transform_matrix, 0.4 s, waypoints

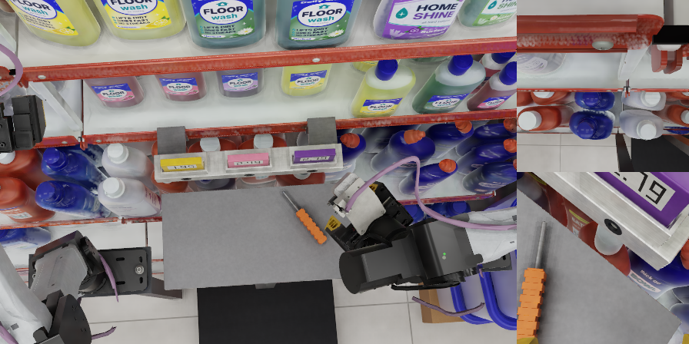R 71 -133 113, 57 35 -74, 64 -76 13, 57. L 192 359 321, 49 2 -87, 1 -100 -2, 94. Camera -84 22 1116, 22 -1 -98, -6 -100 0
right matrix: 0.518 0.640 0.567 0.071 0.549 -0.758 0.354 -0.133 0.656 0.128 -0.744 0.113; gripper: 0.057
left matrix: 0.874 0.006 0.485 0.192 -0.006 -1.000 0.023 0.359 0.486 -0.023 -0.874 0.321; gripper: 0.094

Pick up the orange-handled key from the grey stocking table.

right matrix: 0.531 0.562 0.635 0.023 0.375 -0.827 0.418 -0.103 0.760 0.016 -0.650 0.076; gripper: 0.050
